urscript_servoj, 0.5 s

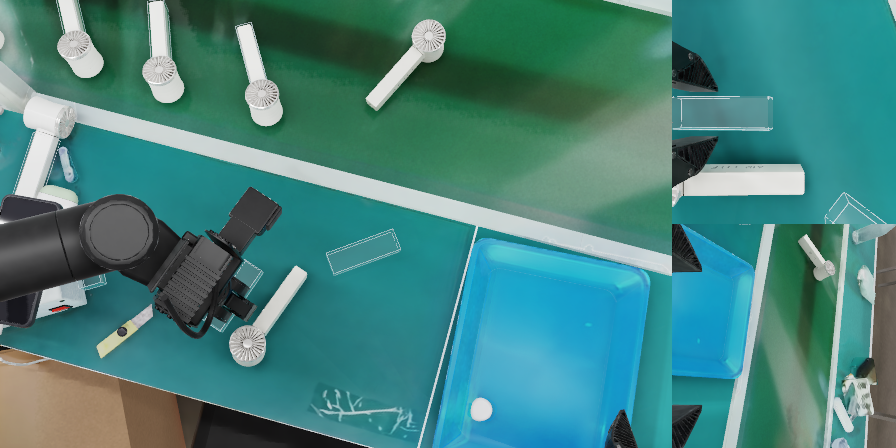R joints 62 -7 -45 -159 -29 43 28, 259 -335 218, 77 21 -60, 24 -97 -2, 108. L joints -42 61 -72 -118 129 50 70, 249 207 43, -1 0 -100, -31 -95 0, 43. Camera 211 39 1013, 18 5 -98, 26 -97 0
servoj([1.0907, -0.1262, -0.7904, -2.7838, -0.5140, 0.7537, 0.4938]) # right
rq_move(0) # right
servoj([-0.7298, 1.0629, -1.2573, -2.0584, 2.2564, 0.8767, 1.2241]) # left
rq_move(154) # left

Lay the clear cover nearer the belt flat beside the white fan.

servoj([-0.8437, 1.1419, -1.2090, -2.2086, 2.5453, 0.8686, 1.4188]) # left
rq_move(91) # left
